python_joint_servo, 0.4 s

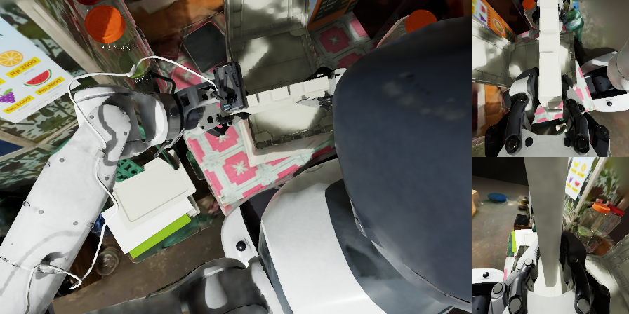R joints -71 2 60 -135 -38 -24 -22, 295 -84 474, 24 97 0, 94 -23 26, 26. L joints 120 26 -143 -120 5 -51 -9, 305 61 552, -5 -84 -54, -94 22 -25, 26. Camera 128 160 1072, 17 -9 -98, -45 -89 0
right.servo_j([-1.246, 0.033, 1.044, -2.356, -0.656, -0.426, -0.377])
right.gripper.move(0.026)
left.servo_j([2.102, 0.457, -2.488, -2.092, 0.095, -0.887, -0.163])
left.gripper.move(0.026)

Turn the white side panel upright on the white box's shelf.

right.servo_j([-1.265, 0.167, 1.010, -2.358, -0.462, -0.519, -0.436])
right.gripper.move(0.000)
left.servo_j([2.056, 0.687, -2.402, -1.941, -0.209, -0.968, -0.248])
left.gripper.move(0.000)
